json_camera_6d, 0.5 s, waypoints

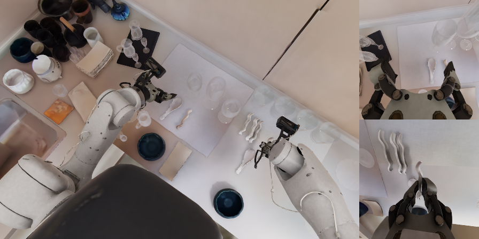R 341 114 882, 10 0 99, 85 53 -8, 8. L -62 -138 871, 54 -42 73, 73 67 -15, 121. Camera 955, 0 -26 -97
{"right": {"position": [0.341, 0.114, 0.882], "rotation": [0.522, -0.851, -0.057, 0.847, 0.525, -0.084], "gripper": 0.008}, "left": {"position": [-0.062, -0.138, 0.871], "rotation": [0.428, -0.612, -0.665, 0.728, 0.670, -0.148], "gripper": 0.121}}

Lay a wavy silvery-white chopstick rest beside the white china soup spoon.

{"right": {"position": [0.331, 0.191, 0.868], "rotation": [0.607, -0.792, -0.071, 0.792, 0.610, -0.028], "gripper": 0.000}, "left": {"position": [-0.062, -0.138, 0.871], "rotation": [0.428, -0.612, -0.665, 0.728, 0.670, -0.148], "gripper": 0.121}}
